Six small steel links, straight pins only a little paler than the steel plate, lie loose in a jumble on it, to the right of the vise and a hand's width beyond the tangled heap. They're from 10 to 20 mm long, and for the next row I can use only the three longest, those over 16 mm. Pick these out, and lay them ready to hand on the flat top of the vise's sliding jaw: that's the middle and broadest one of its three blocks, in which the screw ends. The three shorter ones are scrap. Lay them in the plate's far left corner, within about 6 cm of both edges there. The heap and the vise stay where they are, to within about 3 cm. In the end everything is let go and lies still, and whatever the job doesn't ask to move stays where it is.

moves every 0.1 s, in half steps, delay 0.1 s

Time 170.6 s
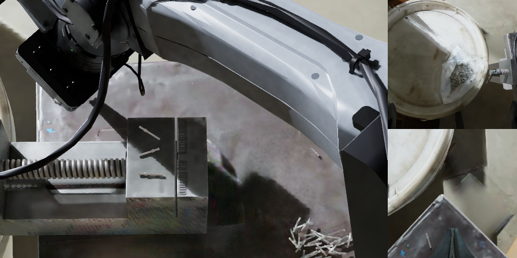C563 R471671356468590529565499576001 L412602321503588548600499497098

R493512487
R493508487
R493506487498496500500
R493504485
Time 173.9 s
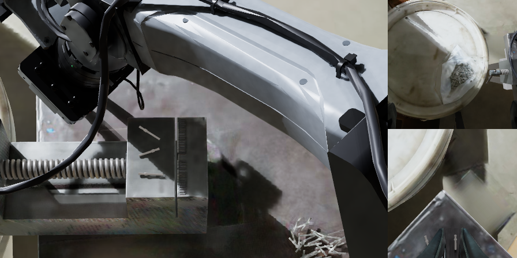C563 R471676354470592527565498576015 L412602321503588548600499497098

R499386508509496517500
R533388515509498511500
R543400517507500507500
R562418521509500507500
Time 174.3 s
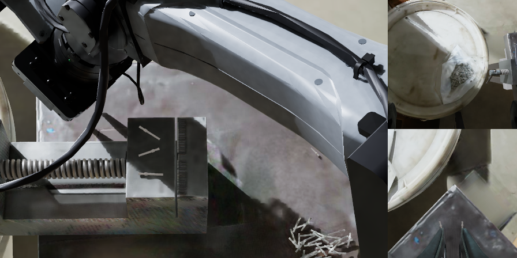C563 R471669352468591526563500577015 L412602321503588548600499497098

R580434528509504509500
R578438528509504509500
R580434524511504509500
R580434516511502509500
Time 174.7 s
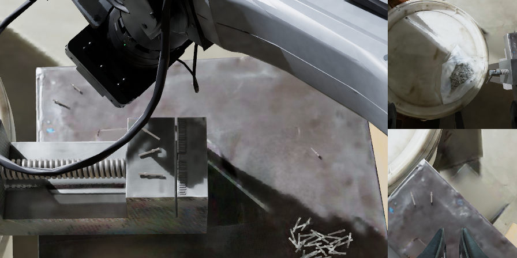C563 R483666354469591527566500575015 L412602321503588548600499497098

R579438510509500509500
R581442506509502509500
R582446497509502507500
R577448490509502507500
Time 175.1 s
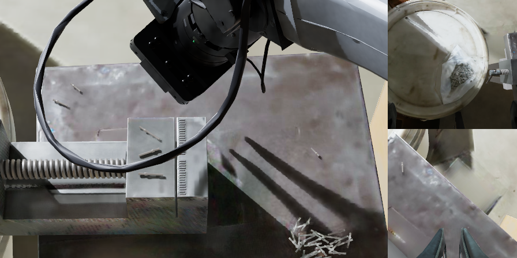C563 R498664352470591529569500573015 L412602321503588548600499497098

R575448484509502507500
R574448478509502507500
R572452476509502507500
R570456476511502507500
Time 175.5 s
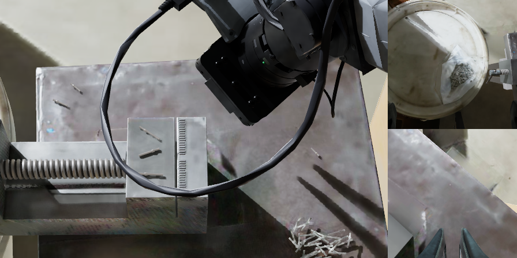C563 R510663346471591529571500571015 L412602321503588548600499497098

R572464474509502507500
R566468477508502505500
R555486484509500507500
R541498491509500507500
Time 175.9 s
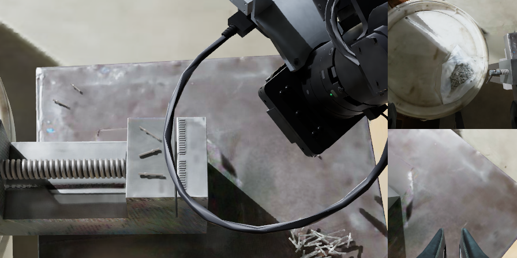C563 R520663341472591531573499569015 L412602321503588548600499497098

R532502493506498505500
R520502498504500504500
R508496505504500504500
R505494510
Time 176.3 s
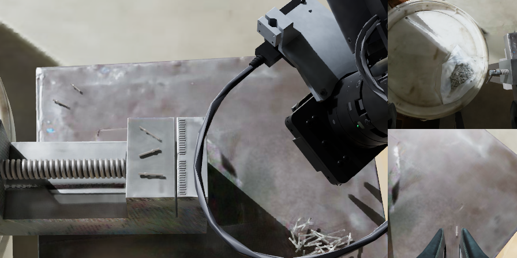C563 R525668338472591530573500568015 L412602321503588548600499497098

R505498510504502502500
R507502507
R507504507500502500500
R506510505
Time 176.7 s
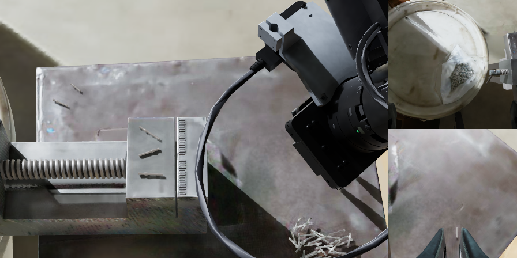C563 R525670338472591531573499568015 L412602321503588548600499497098

R507512507
R507508507500504500500
R507502507
R507496509
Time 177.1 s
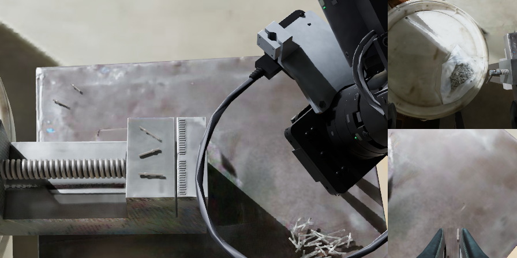C563 R525672337473592529573500568015 L412602321503588548600499497098

R507494509
R507494509
R507494509
R507494509
R505494510
R503494508
R503494508
R503494508
R503494508
R503494508
R503494508
R502494506
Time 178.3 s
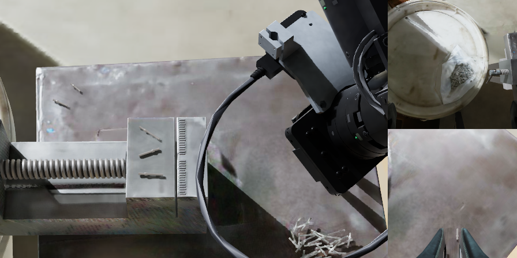C563 R525672338473592530574500568015 L412602321503588548600499497098

R500496506
R498494504
R498494504
R498496504
R498496504
R498496504
R498496504
R498496504
R498496504
R498496504
R502504502
R504510502502500498500
R508516497
